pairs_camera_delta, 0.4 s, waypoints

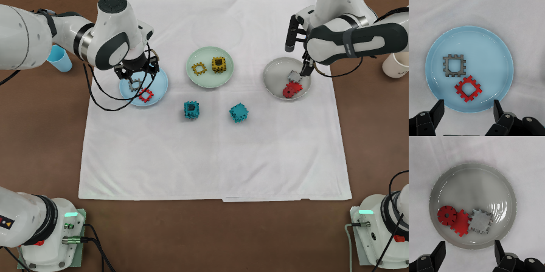R 352 -247 1063, 2 35 94, 24 -91 33, 70. L -219 -200 1058, 1 34 94, 98 -21 6, 72. Camera 1031, -2 -34 -94

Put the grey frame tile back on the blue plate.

R: rotation rx=+0.2 ry=-0.1 rz=+0.0 grip=-1 | L: position x=-4 y=+6 z=-5 rotation rx=-0.6 ry=+0.2 rz=-0.5 grip=+1
